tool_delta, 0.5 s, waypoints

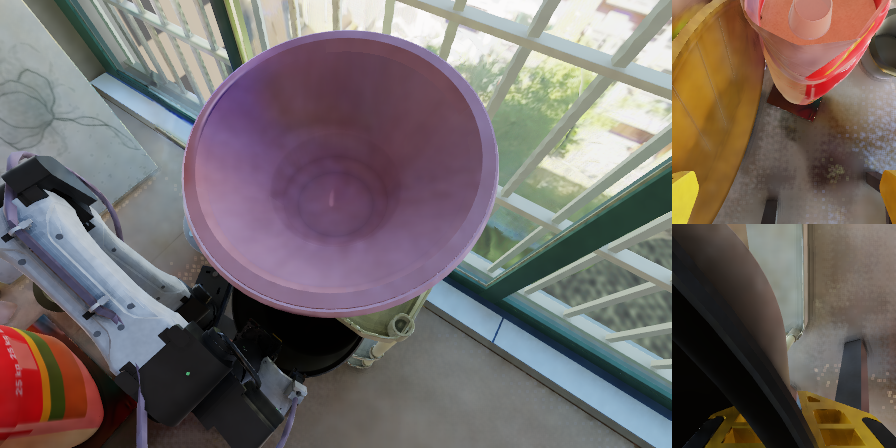R -118 569 57, 20 94 27, -57 34 -75, 5. L -512 326 -154, -48 87 11, 21 -1 98, 94. Camera 958, 0 89 46, 100 0 0

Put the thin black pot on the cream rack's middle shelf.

R505478510510497496495 L500500500
